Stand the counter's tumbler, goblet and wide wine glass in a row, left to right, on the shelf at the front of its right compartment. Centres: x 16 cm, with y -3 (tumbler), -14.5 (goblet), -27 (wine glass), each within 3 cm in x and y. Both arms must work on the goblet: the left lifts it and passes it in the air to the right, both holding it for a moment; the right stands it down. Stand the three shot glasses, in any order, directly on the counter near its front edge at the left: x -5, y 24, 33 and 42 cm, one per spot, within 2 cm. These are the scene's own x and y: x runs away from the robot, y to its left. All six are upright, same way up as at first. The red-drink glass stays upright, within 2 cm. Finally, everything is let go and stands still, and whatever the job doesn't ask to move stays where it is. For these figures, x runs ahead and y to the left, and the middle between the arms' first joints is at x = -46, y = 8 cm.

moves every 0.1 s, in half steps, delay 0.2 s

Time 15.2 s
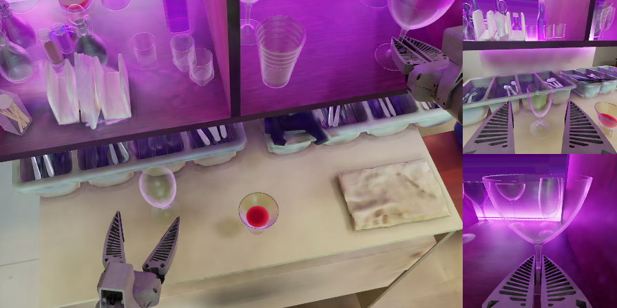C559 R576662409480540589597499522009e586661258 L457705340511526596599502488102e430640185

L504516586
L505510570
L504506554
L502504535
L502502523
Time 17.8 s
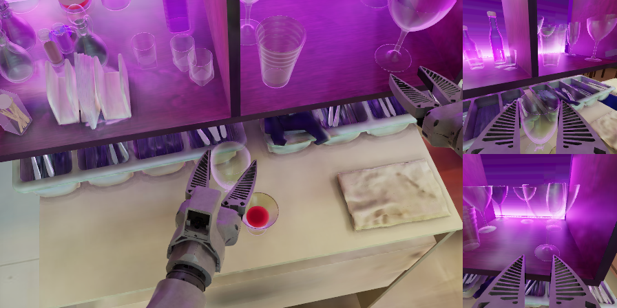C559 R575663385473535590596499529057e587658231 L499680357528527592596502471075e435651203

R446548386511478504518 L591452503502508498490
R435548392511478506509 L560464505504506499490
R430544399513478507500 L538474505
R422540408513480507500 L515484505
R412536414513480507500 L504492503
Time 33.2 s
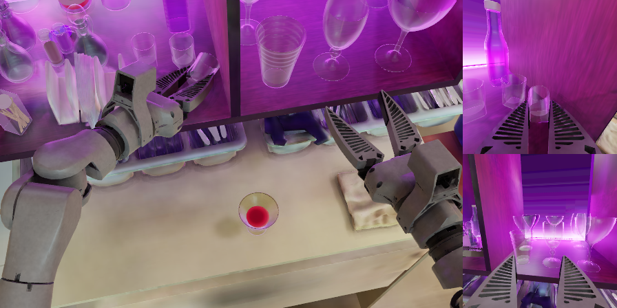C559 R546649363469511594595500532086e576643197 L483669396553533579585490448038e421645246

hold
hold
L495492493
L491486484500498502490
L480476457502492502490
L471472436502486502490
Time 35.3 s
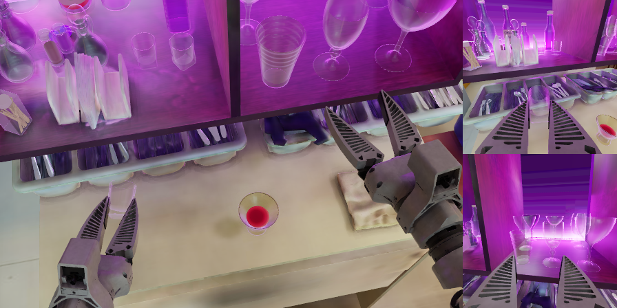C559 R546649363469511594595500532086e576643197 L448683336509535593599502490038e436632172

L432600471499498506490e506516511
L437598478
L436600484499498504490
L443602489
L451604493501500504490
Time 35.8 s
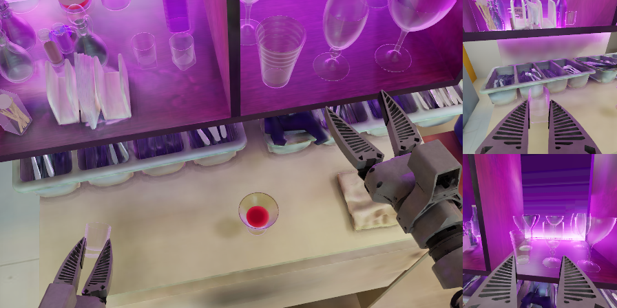C559 R546649363469511594595500532086e576643197 L431711327506537593599506492038e437635174

L464594497
L475582501
L487560506
L493542507
L499524506
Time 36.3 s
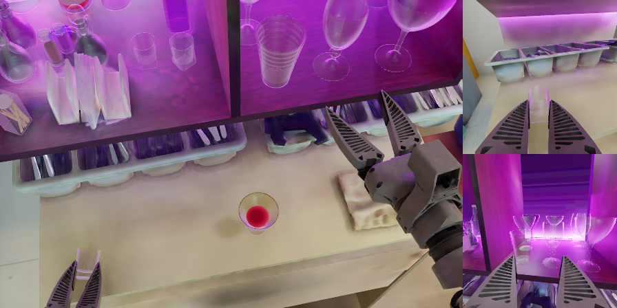C559 R546649363469511594595500532086e576643197 L422734325505537593599508492038e436644185

L499516504
L500508502
hold
hold
hold
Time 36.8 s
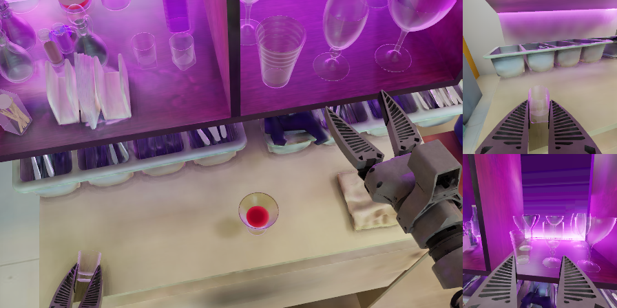C559 R546649363469511594595500532086e576643197 L421739325504536593599508492037e436647190

L502502500498502500531
L502500500498502500531
L500498502500500500522
hold
L498492498496500499500
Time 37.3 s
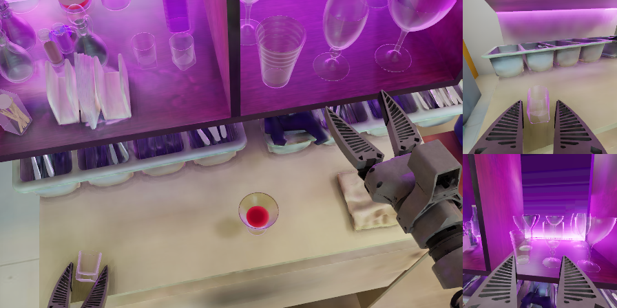C559 R546649363469511594595500532086e576643197 L421739325505537593599508491064e436646190

L499486496492500499500
L497478495488498500500
L495474493482498499500
L497472493474498499500
L497472493468498498500
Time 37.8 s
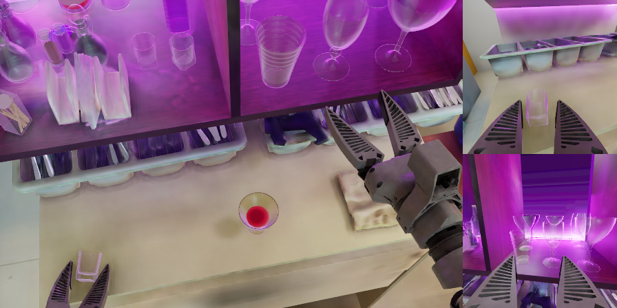C559 R546649363469511594595500532086e576643197 L422736325505543590599507491065e435643186

L501472494462498499500
L503474496457500500500
L504476501457500500500
L499476508459500500500
L495476513461500501500
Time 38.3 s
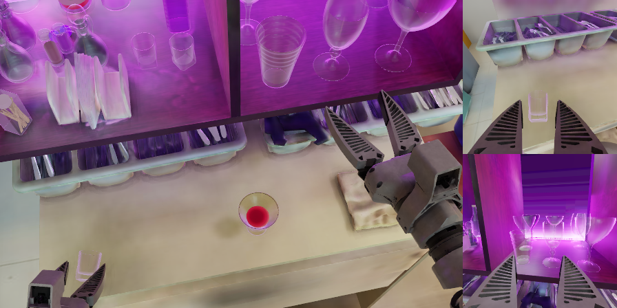C559 R546649363469511594595500532086e576643197 L422732323504570572600503491065e427637185

L493476515463498503500
L499478518465500502500
L498478522469500502500
L479482516470500507500
L474488507466498508500e403390636
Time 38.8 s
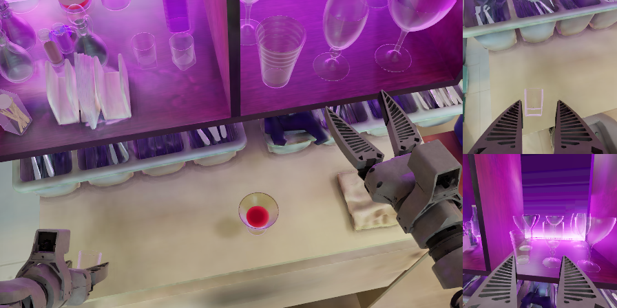C559 R546649363469511594595500532086e576643197 L424729323505590544600498491065e415639209

L464484505464498509500e421390648
L453478509462496509500e438394653
L446474518466494510500e458404649
L443468530471494511500e477416634
L451462546484494509500
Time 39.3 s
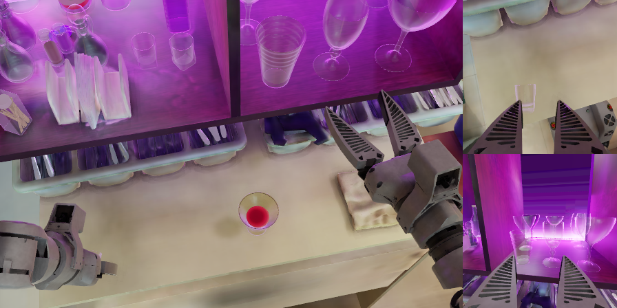C559 R546649363469511594595500532086e576643197 L428732320506598519599496489065e400623235

L476470540487498504500
L493482525487500502500
L494478529494498501500
L498484522496500501500
L502490513e501472527
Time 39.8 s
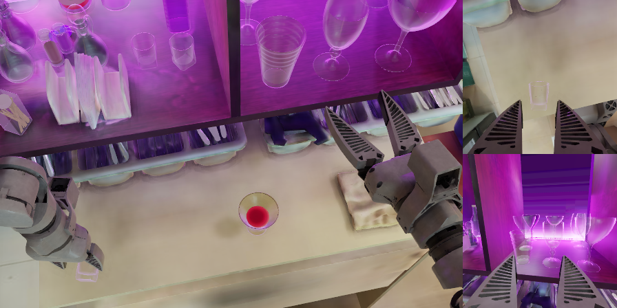C559 R546649363469511594595500532086e576643197 L421729323501600500600500492065e399610258

L504490511
L500488512
L505494505
L506496503
L504498499
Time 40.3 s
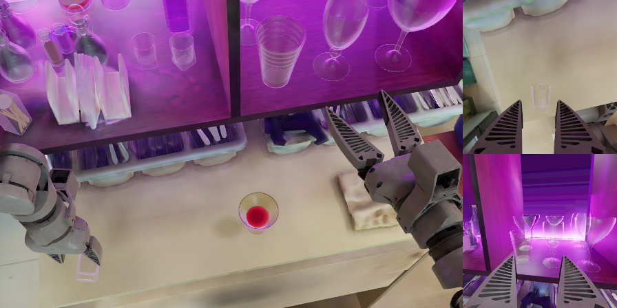C559 R546649363469511594595500532086e576643197 L420727325500600499600500492065e399606263

L504500499
hold
hold
hold
hold
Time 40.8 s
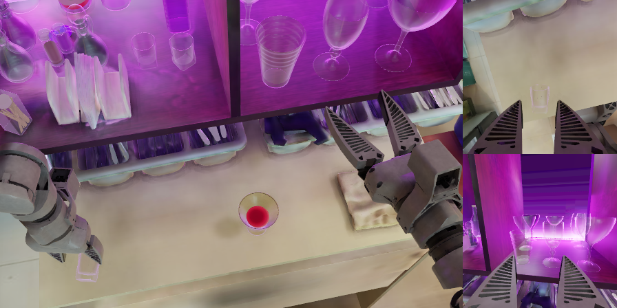C559 R546649363469511594595500532086e576643197 L421727325500600499600500492065e400606264

L500512502498500500500
L499524504
L497538506496500501500
L500548502494500501500e518502536
L502548500e514494533
L492530519
L493522515
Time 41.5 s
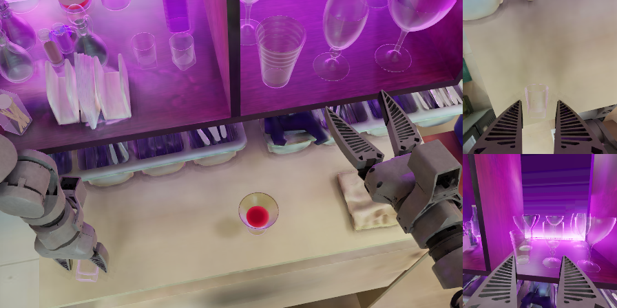C559 R546649363469511594595500532086e576643197 L422736324501600494600498491065e402608268

L495522503
L496514499500498502460e503486515
L496508497500498502460e501478514
L493490517504498501478
L498492512502500500484
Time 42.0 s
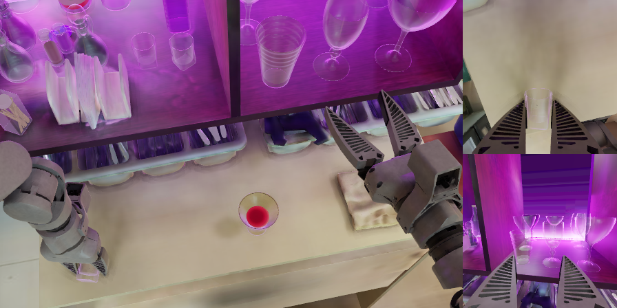C559 R546649363469511594595500532086e576643197 L421742324500600494600499492046e404608271

L499498504500500500484
L498500502500500500484
hold
hold
hold
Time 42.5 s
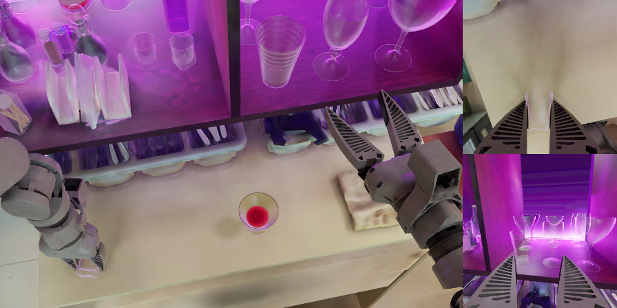C559 R546649363469511594595500532086e576643197 L421741326501600495600499493043e403605272

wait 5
L500478498508500500490
L501454496514500499490
L500450492527498497490
L496454487537496499490
L494468478537496499490
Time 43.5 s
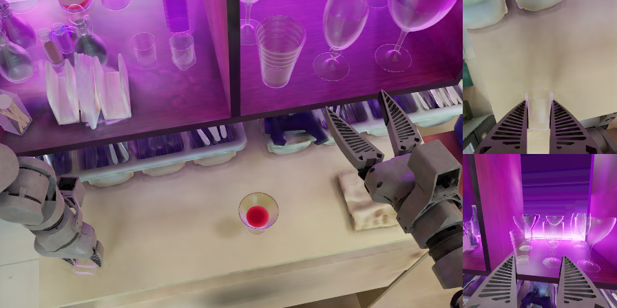C559 R546649363469511594595500532086e576643197 L421735327501600504600499492043e399602265

L492478478537496499490
L493486482527496499490
L495492483518496499490
L497496493514498499490
L502498490511498498490
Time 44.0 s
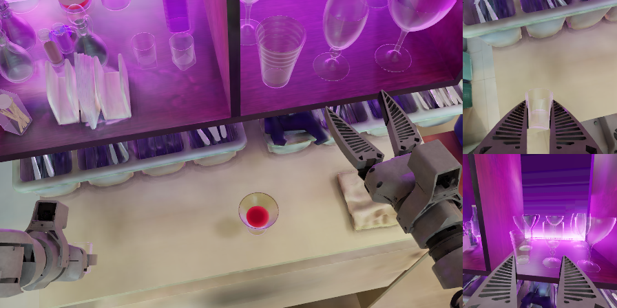C559 R546649363469511594595500532086e576643197 L420728326501594533600500495043e391591241

L506516469506498499490
L512534447505498497490
L514534448507498497490
L512532447509498498490
L512530449515496497490
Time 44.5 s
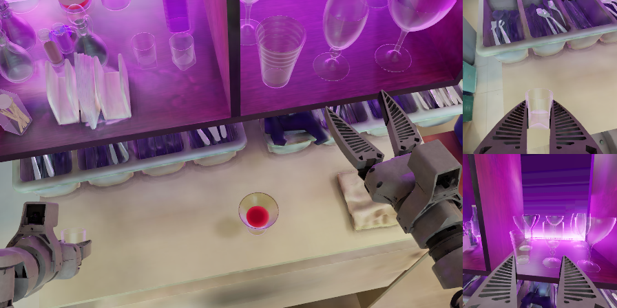C559 R546649363469511594595500532086e576643197 L418722331500589546600502497043e392591233

L511530451519496497490e507520442
L509530455529494497490e511554410
L506526456535492497490
L499514471542488496490
L494506487545488496490e545604401
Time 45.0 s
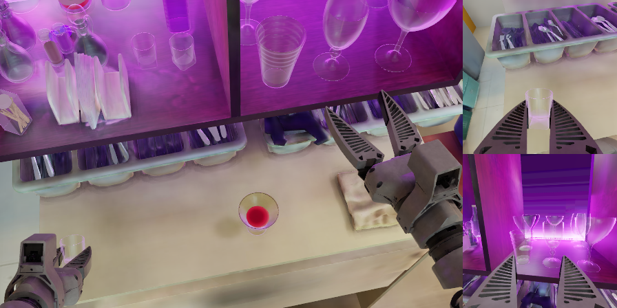C559 R546649363469511594595500532086e576643197 L418724327498575566600503499043e395598217

L490500500547488499490e561616412
L487498506549486499490
L484500511549486501490
L483502513546488503490
L485510513540490502490
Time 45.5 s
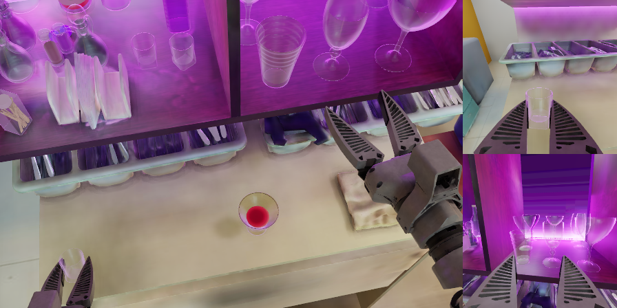C559 R546649363469511594595500532086e576643197 L418727324493544590600503507043e407623198

L486516512532490502490
L490524510524492503490
L494530511518496501490
L496526509510498500490
L492518511506496499490
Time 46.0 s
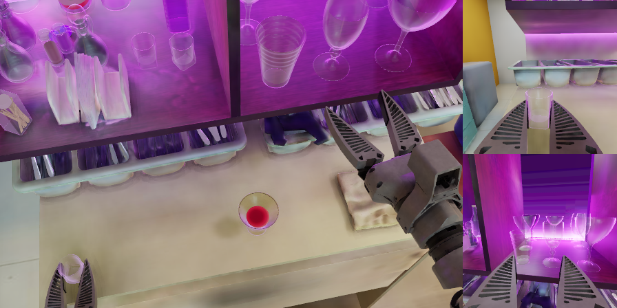C559 R546649363469511594595500532086e576643197 L416733325487518597599503513043e426647204

L493506507
L493498505
L494496501
L494496499
L494496499
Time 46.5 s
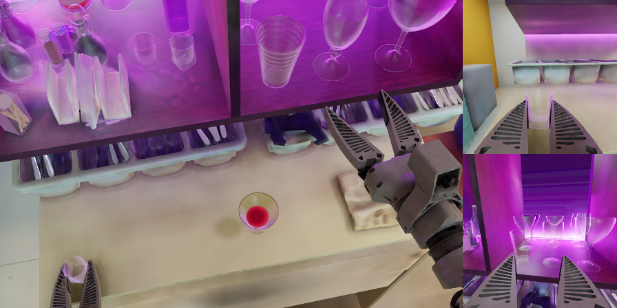C559 R546649363469511594595500532086e576643197 L416737327487515598599503513043e432653213

L494496499
L496498499
hold
hold
hold
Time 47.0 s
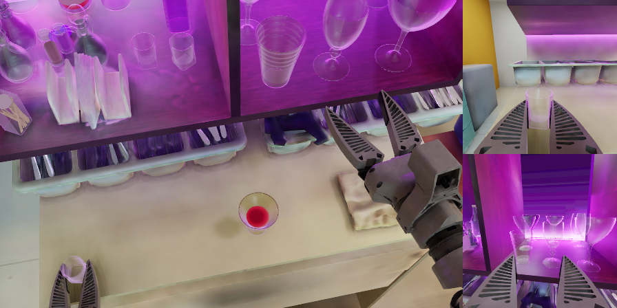C559 R546649363469511594595500532086e576643197 L415737326486514598599502514043e432653213

hold
L500500500500500500520
L500500500500500500520
L500500500500500500517
hold
L500488498
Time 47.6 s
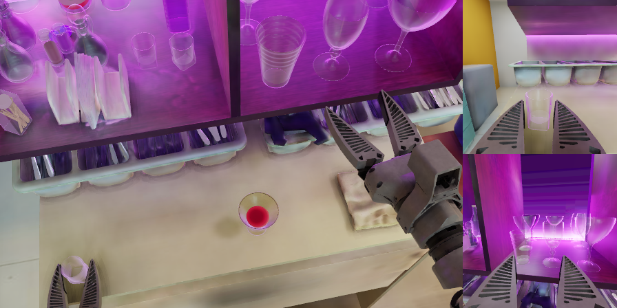C559 R546649363469511594595500532086e576643197 L415736326486514598599502514059e432653213

L501476494
L507446487
L507420485
L520396494496506501500
L528388503496510501500
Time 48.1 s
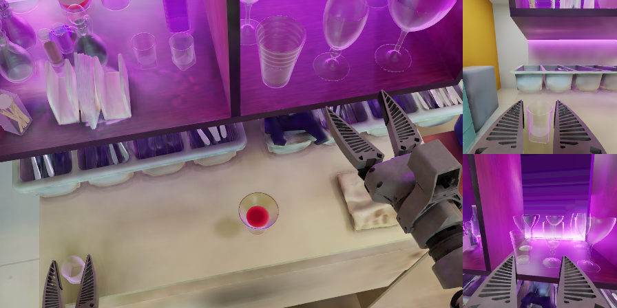C559 R546649363469511594595500532086e576643197 L415728326484513598599501516060e427648205

L547388519496512501500e453422446
L560398530496510501500e464436463
L576408537496510499505
L581412546498512502505
L582414552500510502500
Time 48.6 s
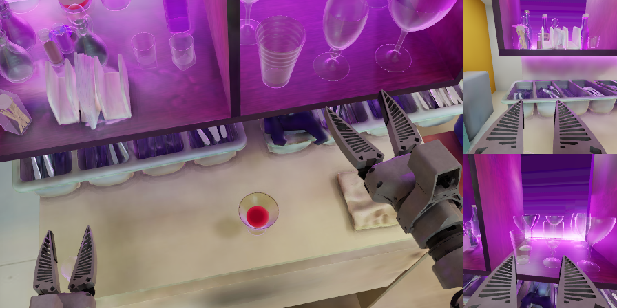C559 R546649363469511594595500532086e576643197 L423700332490515598599501510061e415630192

L583416556500510502500
L584416563500510502500
L581416568500508502500e497514526
L582422573500508500500e503530535
L581424576500508500500
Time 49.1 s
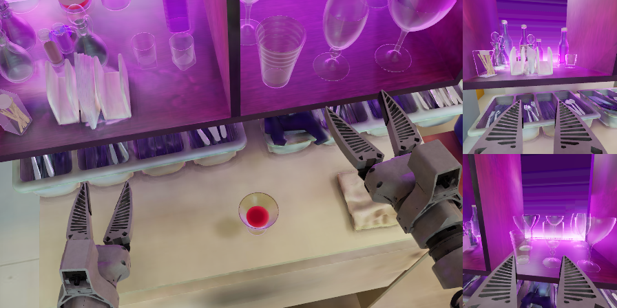C559 R546649363469511594595500532086e576643197 L443680346498517599600502502064e410626196

L575428589502508500500
L573432597502508500500
L563440610504508501500
L555444616504508503500
L538462613502506502500
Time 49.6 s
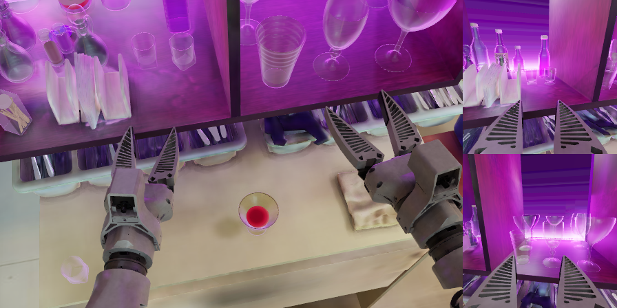C559 R546649363469511594595500532086e576643197 L464667366506519598600501494064e411636211

L527472605e535538592
L512486576e531528561
L505492548
L500496522
L499498508
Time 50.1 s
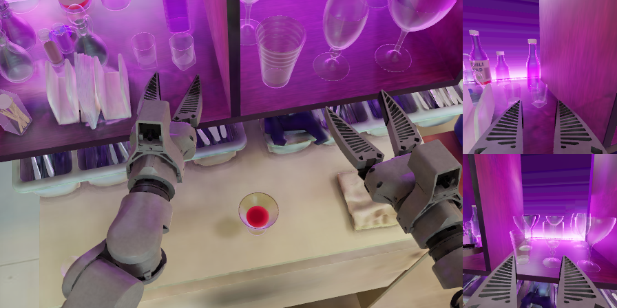C559 R546649363469511594595500532086e576643197 L472661388510518598600501490064e418645232

hold
hold
L496500501
L496500501
hold
hold
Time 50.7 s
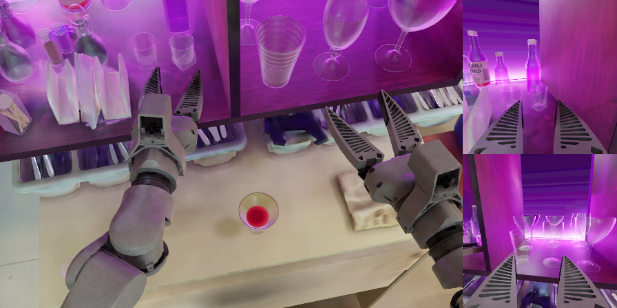C559 R546649363469511594595500532086e576643197 L472661390509518598600501490064e418646234

hold
L499502514
L501504527
L504508556
L507510581
L504504578
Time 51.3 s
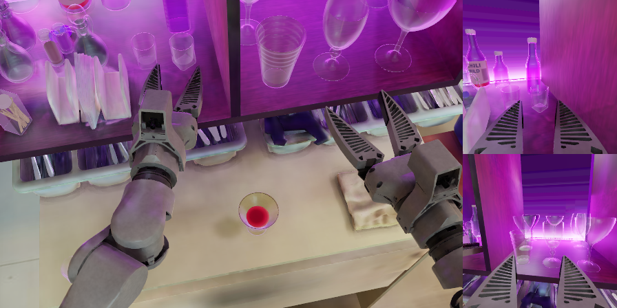C559 R546649363469511594595500532086e576643197 L473662394509518598600502490064e420646237

L504496564
L504496543
L503496529
L501496514502502498464
L501496504502502498464
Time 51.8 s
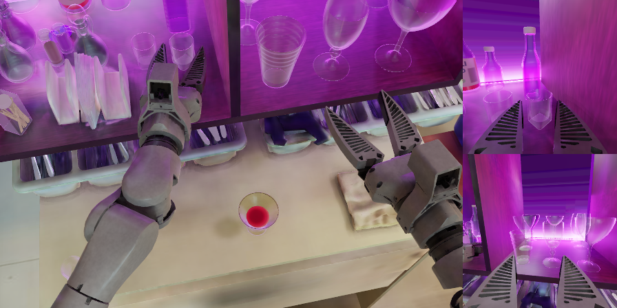C559 R546649363469511594595500532086e576643197 L474665409509519598600502490064e424647249

L500496502500500500481
L498496500500498500484
L498496500500498500484
L500496500500500500484
hold
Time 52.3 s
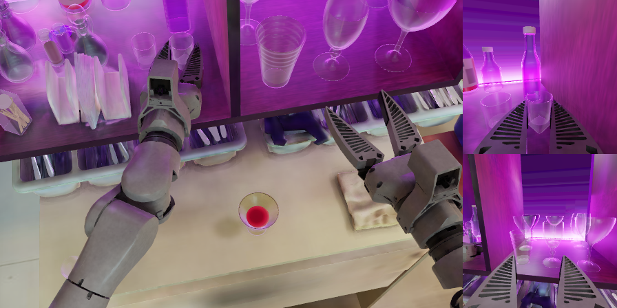C559 R546649363469511594595500532086e576643197 L474665410509518598599502490044e424646250

hold
R488502498 L500490492
R476502497500496500500 L497482485
R445504492500488500487 L489478453
R419508489498484500487 L484478426
R394512488498480498484 L481486397498498500490
R382512488498478498492 L478494380
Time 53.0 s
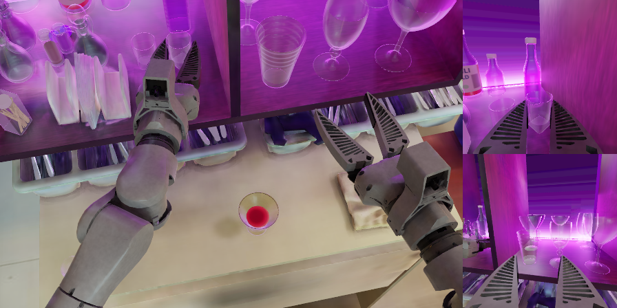C559 R538650362464511593593500536076e577644197 L473659404509517598599502490044e422646245

R376510489498480498500 L478506372498498500490
R376510491498482498500 L476514369e480476370
R378510499498484498500 L474530371496498499490e488470368
R379510506498486498500 L473546373496496499490
R382508522498490498500 L471568385496496499490
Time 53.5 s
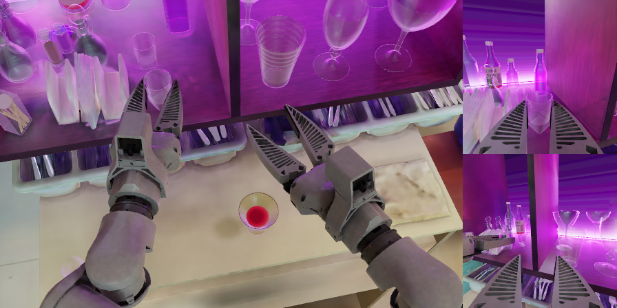C559 R508653358449514585586500552064e576648204 L465655376507516598600502493044e415641219

R385508537498494498500 L467582394496496499490
R398506564498500498500 L460600409496494501490
R409504584498504498500 L458612421496492501490
R425500604498506498500 L460618433496492499490
R438498612500506500500 L460620442498492500490
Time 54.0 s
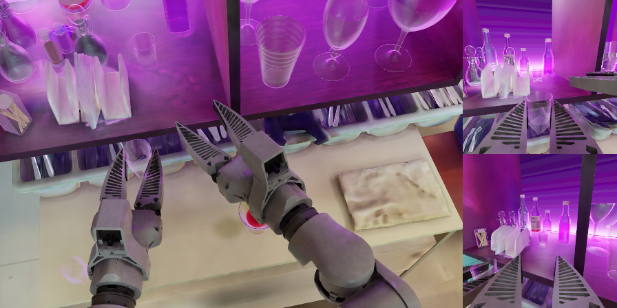C559 R480658366444518581582500557064e565655220 L456671352502516599600502497044e415633195

R451498607 L458620451498492500490e543528478
R459498596500504500500 L457618457498492500490e547536487
R469494565 L461620460498492500490
R478492543e500504555 L462618466500490500490
R490496520e518508536 L463614471502490500490
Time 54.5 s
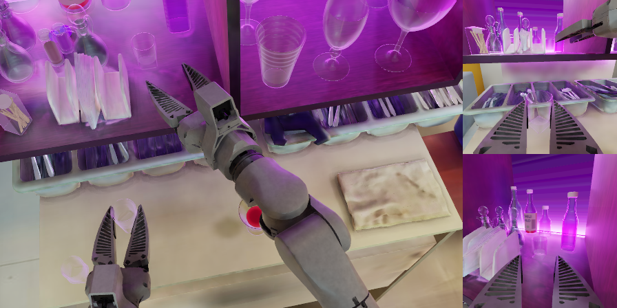C559 R467661389448520583584499554064e550657242 L446700338496518598600502504044e423638190

R495496507 L466612475502492500490
R494498501 L473594483500494500490
R494498499 L481576492
R494498499 L490554498502496500490
R494498497e514506511 L492540500e529526532
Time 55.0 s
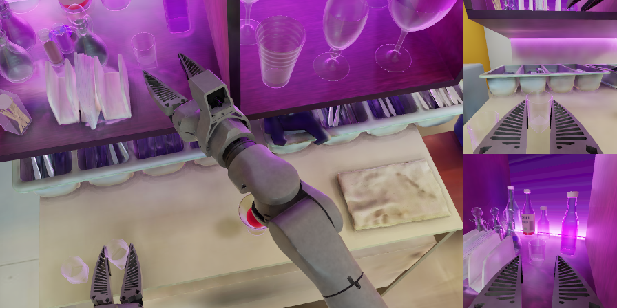C559 R466660393448520583585500553064e551657248 L439726331490518598599502510044e433648197

R496498499e516506511 L500522502
L500514502
L500506502
hold
hold
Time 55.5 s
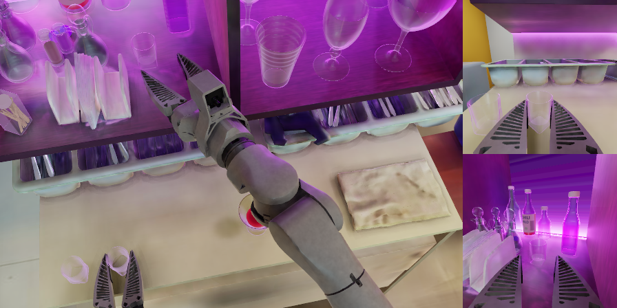C559 R465660393448520583585500553064e552658249 L437735331488518598599502512044e438653204

hold
hold
hold
hold
R492502511 L500500500500500500521
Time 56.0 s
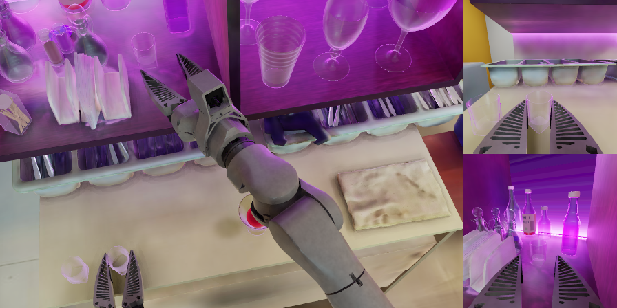C559 R465660393448520583585500553064e552658250 L437735331488517598599502512044e438653204

R484504521 L500500500500500500521
R467508547 L500500500500500500517
R455510567
R461506568 L502498488
R470500560e486484563 L502494478
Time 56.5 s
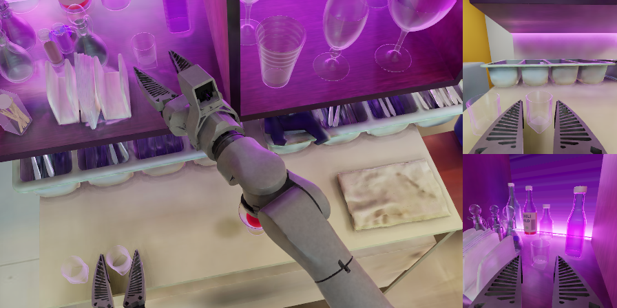C559 R460663399447521583584500554064e550657255 L437735331488517598599502512062e438653204

R482498541e499490549 L503478452
R489496528 L499464431
R495498513502500500463 L498446412498498500500
R497498504502500500463 L497428406498496500500
R498498500500500500481 L500428416
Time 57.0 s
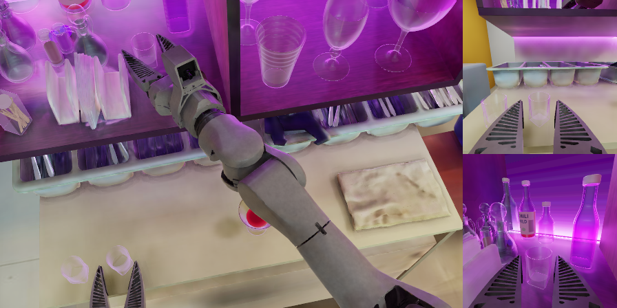C559 R454664409448520583585500553055e546653267 L438730322488517598599502512062e437649195

R498498500500500500482e514504511 L499436429498496500500
R500498502500500500483e516504513 L497454453e496452446
R505498505502500498483 L500472469
L501488484
L501496492
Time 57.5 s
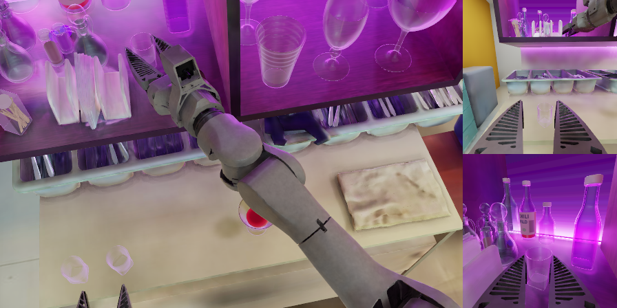C559 R453664409448520583585500553045e548654268 L437714306485517597599502515062e433635178

hold
hold
hold
hold
hold
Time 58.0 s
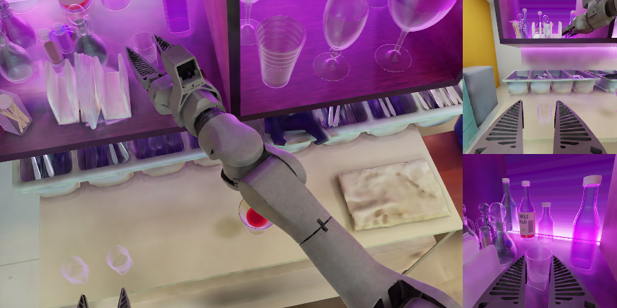C559 R454664410448520583585499553045e548654268 L437713305485517597599502515062e433634176

hold
R503490494
R507482487
R518478459498496500490
R529482432498494500490
R536488405498492500490
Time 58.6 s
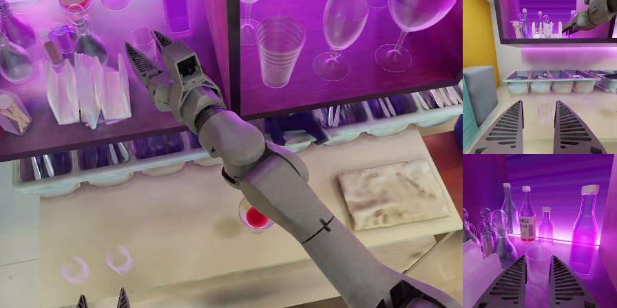C559 R455659408447519583584499554045e550655267 L437713305485517597599502515062e433634176

R540494387498490500490
R538504377496488499490
R532512374496488497490
R522528374496488497490
R516540375498488498490
